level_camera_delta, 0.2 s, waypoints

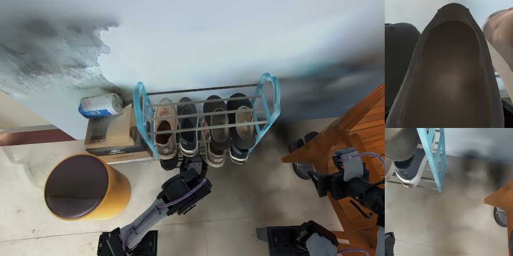R 398 613 134, -18 75 63, 96 0 27, 89. L -16 896 255, -9 23 97, 100 7 7, 70. Camera 1276, -2 91 42, 100 2 0

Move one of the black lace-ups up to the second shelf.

R501500500500501500501 L508501503501508494519
